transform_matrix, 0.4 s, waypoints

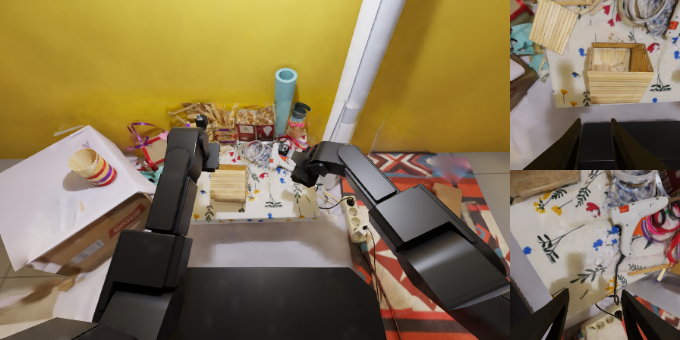R 571 -102 142, 26 23 -94, 88 -45 14, 53. L 543 173 235, 23 0 -97, -3 -100 0, 30. Base. Camera 217 28 777, 50 1 -87, 0 -100 -1
right matrix: 0.390 0.883 0.261 0.571 0.863 -0.449 0.230 -0.102 0.321 0.136 -0.937 0.142; gripper: 0.053
left matrix: 0.973 -0.034 0.226 0.543 -0.034 -0.999 -0.003 0.173 0.226 -0.005 -0.974 0.235; gripper: 0.030
base: 0.000 0.000 0.000

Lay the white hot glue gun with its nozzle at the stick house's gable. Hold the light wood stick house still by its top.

right matrix: 0.391 0.883 0.260 0.571 0.863 -0.450 0.231 -0.102 0.321 0.134 -0.938 0.142; gripper: 0.052
left matrix: 0.973 -0.033 0.227 0.543 -0.034 -0.999 -0.003 0.173 0.227 -0.005 -0.974 0.235; gripper: 0.029
base: 0.020 0.002 0.000
